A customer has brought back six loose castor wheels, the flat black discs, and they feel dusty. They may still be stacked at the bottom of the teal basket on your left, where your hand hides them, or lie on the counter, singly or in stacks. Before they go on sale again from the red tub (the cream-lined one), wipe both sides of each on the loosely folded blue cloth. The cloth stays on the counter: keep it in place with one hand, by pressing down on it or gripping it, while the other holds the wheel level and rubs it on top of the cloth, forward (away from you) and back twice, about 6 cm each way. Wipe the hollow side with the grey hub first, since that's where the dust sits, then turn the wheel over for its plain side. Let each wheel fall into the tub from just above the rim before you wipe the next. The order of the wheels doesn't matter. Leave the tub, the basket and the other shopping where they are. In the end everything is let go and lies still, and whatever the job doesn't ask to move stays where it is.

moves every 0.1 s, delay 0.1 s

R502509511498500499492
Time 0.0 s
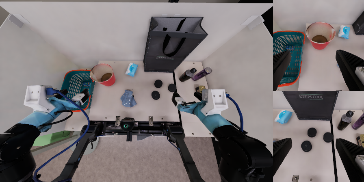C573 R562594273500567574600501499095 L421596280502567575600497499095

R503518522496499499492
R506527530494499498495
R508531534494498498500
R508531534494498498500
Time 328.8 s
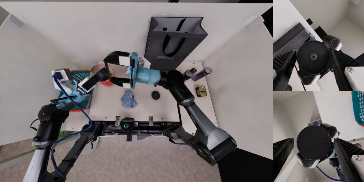C573 R471567291401499515494594468086 L470566292575490565534422448071

R510501503 L490497495
R511502503 L487496493
R508503502 L486495490
R506503500 L486494489
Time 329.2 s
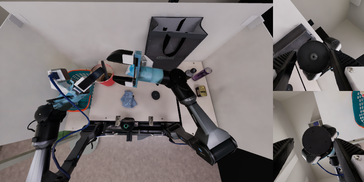C573 R474567292401499516494595468086 L466566292575490566534421449071

R503513503503500498460 L495505489502503506490
R503522506506501497460 L505516490503504511490
R502531510510501495460 L513528491504505516490
R501537512511501493475 L517536492504506519490
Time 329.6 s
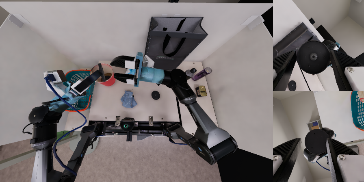C573 R475572294401500516496597474041 L465571290577496564539424448071

R501531511509501494487 L515531494504505516490
R502532509509500493500 L513533495504505517490
R502533508511500493500 L512536497503505518490
R502531507510500493500 L510534498503505516490
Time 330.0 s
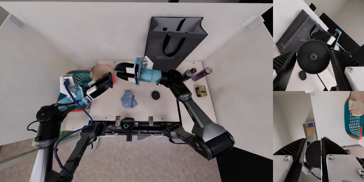C573 R476581297402505517503599486029 L470582287582508557548435441071

R501536506510499492500 L510537497503506517490
R502539505510499491500 L511540498503506517490
R502535503509498491500 L509535498503505515490
R501538502510498490500 L508536498503506516490
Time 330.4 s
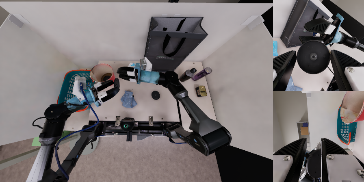C573 R477591300402511517511599497029 L474594285583522551554445436071

R501541501511497490500 L508539497504508517490
R501536500509497491500 L507533497503507515490
R502539499509497490500 L506535496504508516490
R503542498510496489500 L506538495504509517490
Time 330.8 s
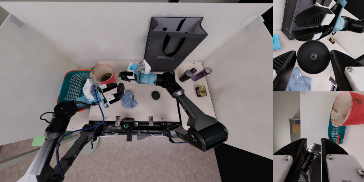C573 R477601301403518516519598509029 L476606284583534544556456429071

R503536498509497491500 L504532496504507514490
R504539498510496490500 L503535494504509515490
R505542498511495490500 L503538492504510516490
R504535498509496491500 L502530494504508513490
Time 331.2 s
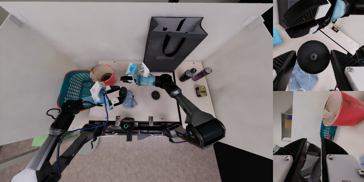C573 R477611300404525514527594521029 L478618281581547537554468422071

R505539497509496490500 L501533492504509514490
R506542496510495490500 L501536490505511515490
R506535497509496491500 L500529492504509512490
R508539497509495491500 L499532491504511514490
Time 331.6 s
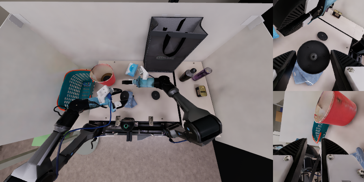C573 R479622300406531512533589532029 L478629277577557529548479415071

R510543496511494490500 L498535489505512515490
R508535496509495491500 L498528492505510512490
R509538494509494491500 L496530490505511513490
R511540494510494491500 L496531490505512513490
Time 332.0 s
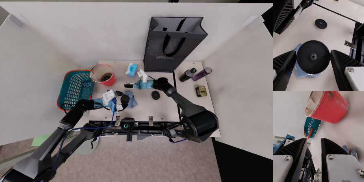C573 R480631299408537510537582543029 L477638274572566523540489409071

R510535495508495492500 L496526492504510511490
R510534494508495493500 L495525492504510510490
R510531494508495493500 L495522494505509509490
R510529494508495494500 L496521494505509509490
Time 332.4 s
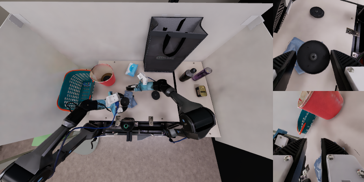C573 R483641298410542508539575554029 L476646271566573518529496405071

R509525495506496495500 L496518495504508508490
R508522495504497495500 L497514496503506507490
R507519495503498496500 L497512498502505505490
R506517495503498497500 L497510498502504504490
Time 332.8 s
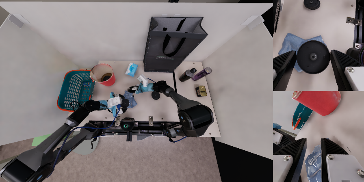C573 R485646297411545508540569560029 L475651269562577515522501402071

R506516495502498497500 L497509498502504504490
R506515496502499497500 L497509498502504504490
R506514497502499498500 L497509499502503504490
R505513497 L498508499502503503490
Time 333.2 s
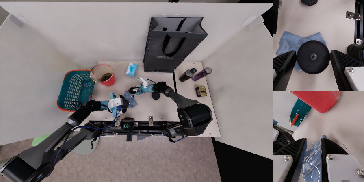C573 R486650297411546507539566564029 L474653268560579514518503402071

R504510497 L498506500502502502490
R503507497 L498504500
R502505497 L498502500
R502504497
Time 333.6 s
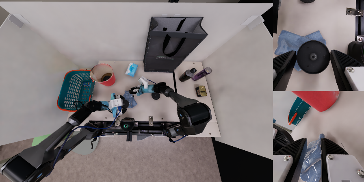C573 R487651297412546507539565565029 L474654268559580514516505401071

R502504497
R502504497
R502504497
R501503498
hold
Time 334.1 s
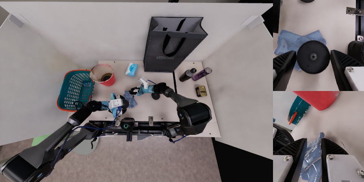C573 R487652296412547507540566564029 L474655268559580514516505401071

hold
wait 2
R502506500 L501505501499500502490
R503512500500500499500 L502510501499500504490
R504516501 L503513501499500504490
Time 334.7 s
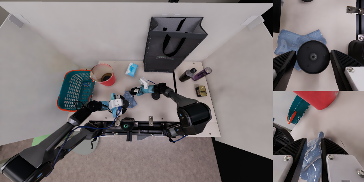C573 R488654296412547507540566564029 L474656268557581513515506401071

R503516501 L503514502499499503490
R502514501 L502514502
R501513501 L501514500
R502513500 L501511500
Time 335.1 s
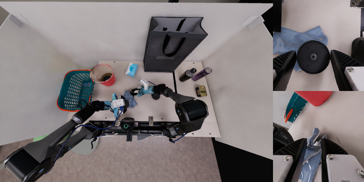C573 R488658296412548507541566564029 L474661269554583514516506401071

R504514499 L502508500
R505513498 L502506499
R505513498 L502505499
R505513498 L501503509
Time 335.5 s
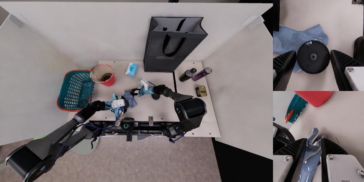C573 R488659296411545508539566564029 L474662269555582514515507401071

R505513498499500497500 L501501518
R505513498499500496500 L501500530
R504513496499499496500 L500499542
R502513495499499496500 L499500535499497500490
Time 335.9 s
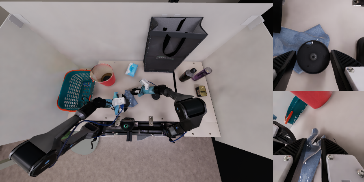C573 R489659297411544509539566564029 L475661275556582511512505401071

R502512495499499497500 L498501531500496501490
R503511496499499497500 L498502524
R502510496499499497500 L499503508
R502511496499500497500 L498504492
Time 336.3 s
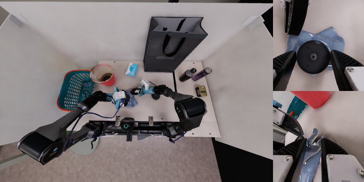C573 R489659297411544509539566564029 L475661282555582513515505401071

R503511496499500497500 L499505473
R502511496499499497500 L500506460
R502510496499499497500 L501505466497500499490
R502510496499499497500 L502506469496501499490
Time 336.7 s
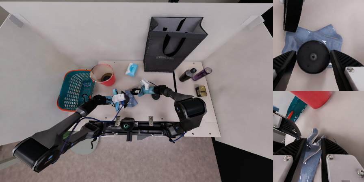C573 R489659297411544509539566564029 L474662277554582518517510402071

R503510496499499497500 L502506471496501499490
R503510496499499497500 L502504486496501500490
R503511496499499497500 L502502502496501500490
R502511496499499497500 L502500520496501500490
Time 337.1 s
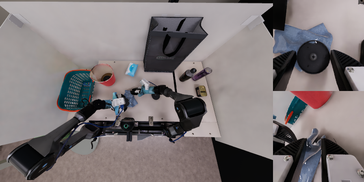C573 R489659297411544509539566564029 L474662273555582516517508402071

R502510496499499497500 L502499533497501500490
R502511496499499497500 L500500529
R502511496499499497500 L499501527
R502510496499499497500 L498502523
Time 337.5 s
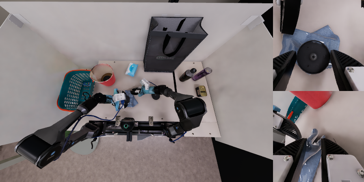C573 R489659297411544509539566564029 L475662280556582513515505401071

R502510496499499497500 L499503507
R502511496499499496500 L499503491
R502511496499499496500 L500504479
R502510496499499497500 L501504474
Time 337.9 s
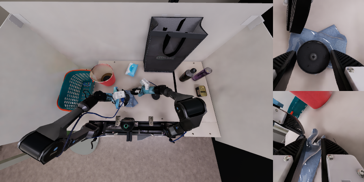C573 R489659297411544509539566564029 L474662282554582516517508402071

R502510495499499497500 L502504473
R502510496499499497500 L502504474496501499490
R502510496499499497500 L502504476496501499490
R502510496499499497500 L503504478496501499490
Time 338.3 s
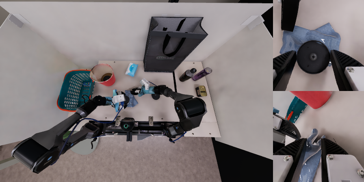C573 R489659297411544509539566564029 L474662277554582517517509402071

R502510496499499497500 L503504479496501499490
R502510496499499497500 L503504481496501500490
R502510496499499496500 L502504481496501500490
R502510496499499496500 L502504482496500500490
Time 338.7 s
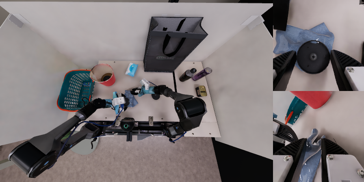C573 R489659297411544509539566564029 L474662273555582517517508402071

R502510496499499497500 L501504485497501500490
R502510496499499497500 L501504489497501500490
R502510496499499497500 L500504491497501500490
R502510496499499497500 L501503492
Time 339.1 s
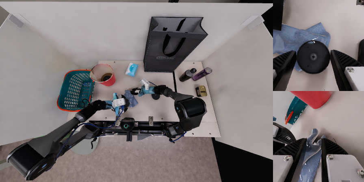C573 R489659297411544509539566564029 L474663271555582516517508402071

R502510496499499497500 L501503492
R502510496499499497500 L501503492
R502510496499499496500 L501503493
R502510496499499496500 L500503493
R502510496499499497500 L500502494
R502510496499499497500 L500502495
R502510496499499497500 L500502496
R502510496499499497500 L500502496
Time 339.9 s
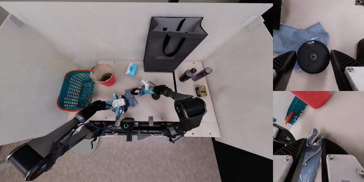C573 R489659297411544509539566564029 L475663270555582515517507402071

R502510496499499497500 L500502497
R502510496499499497500 L500502497
R502510496499499496500 L500501498
R502510496499499496500 L500501498
R502510496499499497500 L500501498
R502510496499499497500
R502510496499499497500
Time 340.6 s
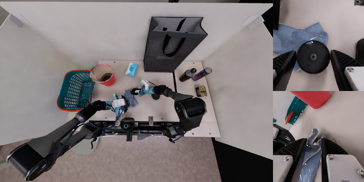C573 R489659297411544509539566564029 L475663270555582515517506402071

R502510496499499497500
R502510496499499497500
R502510496499499496500 L497493499
R502510496499499496500 L495486499
R497505499499499497500 L495478500
R493499501499499497500 L497470507503499500490
R493492501499499497500 L500463515505497499490
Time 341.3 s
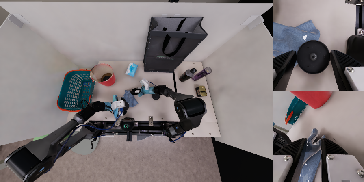C573 R489659297411544509539567563029 L473661263553584506512499401071

R495486502500499497500 L502458520507496498490
R498477505 L502459521508495497490
R500467508 L502461520508496497490
R504461507502499499540 L500462532507491497490
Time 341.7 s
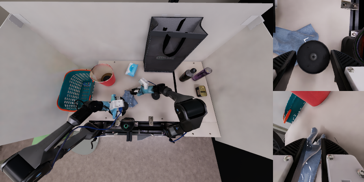C573 R489659297414550506543566562029 L472653264552585506513499401071

R508455506502499499540 L497462545506487498490
R506458505503500500540 L497467544506487498490
R508462503502500500525 L494470549506484498490
R510464500502499499513 L492471551505482498490
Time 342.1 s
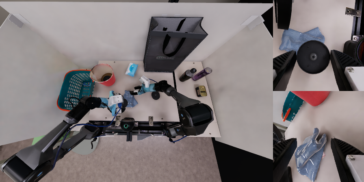C573 R492652297417555505546563562082 L471647271550586509521498402071

R512464500502499498500 L490470555505481498490
R513463498502500497500 L488467557506479498490
R513464496502500496500 L485465556506479497490
R513466495502500496500 L484465554506479497490
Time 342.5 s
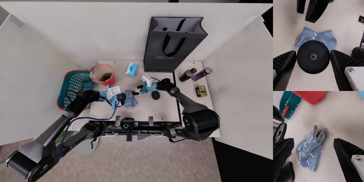C573 R498648297422562506552559562085 L468642283546587516539497408071

R514468496502500496500 L481463552507479497490
R515469496502501496500 L478461550507478497490
R514470496501501496500 L477461547507479497490
R513471497502502496500 L474462546507480498490
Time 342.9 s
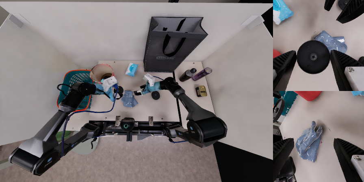C573 R503644296428569507558554562085 L463635294542587524556496417071

R513471497502503496500 L471463546507480498490
R514472498502503496500 L468464547508480499490
R509474498502502498500 L476469538508484499490
R509475499502502498500 L474472538508485499490
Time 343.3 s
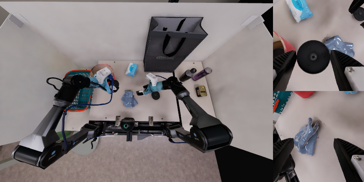C573 R508642295434575509563549560085 L455630303536588530570496429071

R510475499502503498500 L470474540508484500490
R513474499503504497500 L464474545509482500490
R510475499503504498500 L470476539509485500490
R510475500503504498500 L468476538509484501490
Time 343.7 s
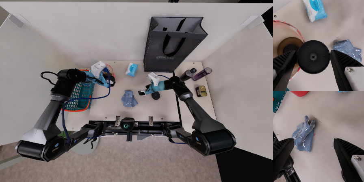C573 R513640295439578512568544558085 L447628311530589534579497439071

R512474500503505498500 L465477539509483501490
R514474500503505497500 L460477542509481502490
R518472500503507496500 L457478543508480502490
R521471501504508494500 L456479541507480502490
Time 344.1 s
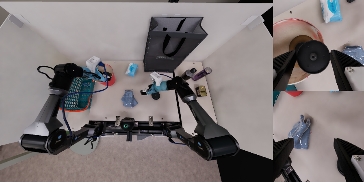C573 R518637295445582516574539556086 L438628319521590537588499453071

R524470501505510494500 L468485532508486501490
R525470501505511494500 L480492523509491501490
R525470501505511494500 L489492518510495501490
R525469501505511495500 L492490517510497500490
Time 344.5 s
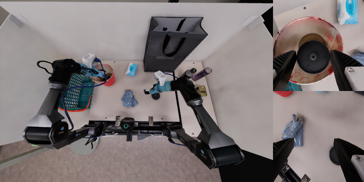C573 R526633296455586524582529549086 L432631323515592537593500462071

R525469501506512495500 L493484518511497500524
R525469500506512495500 L494481518511498500524
R525468500506512496500 L494480518511498500518
R525468499506512496500 L494480517510498500500
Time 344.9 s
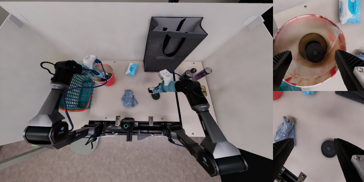C573 R534628296466588532589520540086 L431632323515592537593501462093

R525467499507513496500 L494469516510498500500
R525467498507513496500 L494458516510498500500
R525467498508513497500 L509462518509498499492
R525467498508513498500 L523474518506498499492
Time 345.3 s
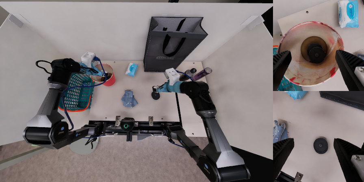C573 R542623297477589540595511530086 L432625326515590542593502463091

R518471497507510499500 L523485516505499499495
R516473497506510499500 L528492515504499499500
R515473496506510499500 L531494515504500499500
R517471495507510499500 L538494517504500499500
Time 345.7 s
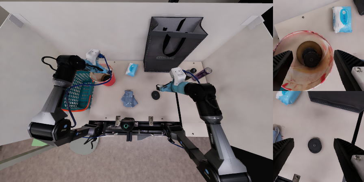C573 R548619297484588546597506522086 L442626328515590540592502462087

R512474495506508500500 L527492516505499499500
R512474495506508501500 L527492515505499499500
R514474494506509501500 L531493514505500499500
R517472494507510500500 L538495514505500498500
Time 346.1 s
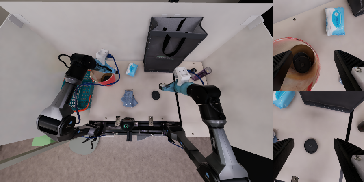C573 R552616297490586550599503515086 L453628329515591539592502460087

R513474494506508500500 L530494512505500498500
R513474493506508500500 L530495511505500498500
R514474493506509500500 L533495511505500498500
R516473492507510500500 L539497510505500498500
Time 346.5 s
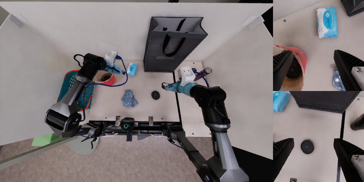C573 R556613296496585553600499509086 L464632329515592536591502459087

R512476493506508501500 L529494510505500497500
R510477492506507501500 L529495508505500497500
R509477492506507501500 L532496507505500498500
R510476491506508501500 L537498506505500498500
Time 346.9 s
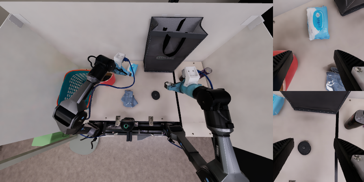C573 R560610295501583556600497503086 L474636328515593534590502457087

R507479492505506502500 L542500502505500498500
R503481493504504502500 L542501500505500498500
R501483494504503502500 L540500501505500497500
R501483494504503502500 L541500500505500497500
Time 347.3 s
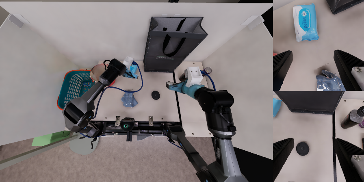C573 R562609295504582557600496499086 L487641323513594533590503456087

R500484494504502502500 L541500499505500497500
R499484494504502503500 L542500497505501497500
R499487495503501502500 L542499494505501496500
R499492497 L541500492505501496500
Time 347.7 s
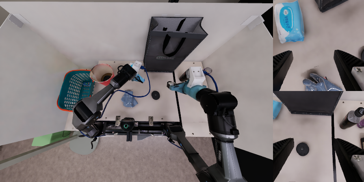C573 R562606294504580559600497498086 L499647318512594532589504454087

R499497498 L541499492505501496500
L531495499505500496500
L531494497505501495500
L533495494505501495500
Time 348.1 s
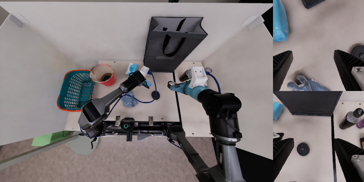C573 R562605293504580560600497498086 L509651313512594532588505452087

L538498490505501495500
L533496493505501495500
L534495492505501494500
L536495491506501494500
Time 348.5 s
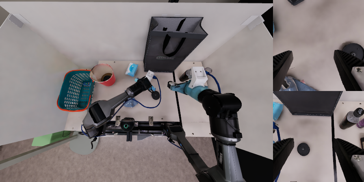C573 R562605293504580560600498497086 L517655306511594532587506451087

L540496488506501493500
L533494492505501493500
L533493491505501493500
L532491492506501493500
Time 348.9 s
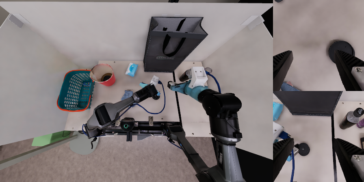C573 R562605293504580560600498497086 L526658299513594533586506449087

L532491492506501493500
L530491492505501493500
L523489498504500493500
L520486501505500493500
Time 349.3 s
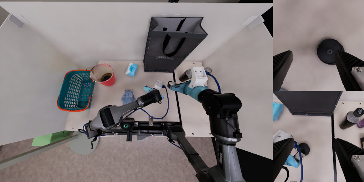C573 R562605293504580560600498497086 L533660294514593535585507448087

L519485503505500493500
L519484502505500493500
L518484502504500493500
L517485502504500493500
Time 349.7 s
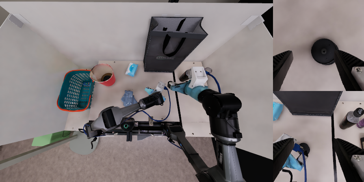C573 R562605293504580560600498497086 L536660292515592536585507448087

L516485502504500493500
L516485502504499493500
L516485503504500493500
L514485505504500494500
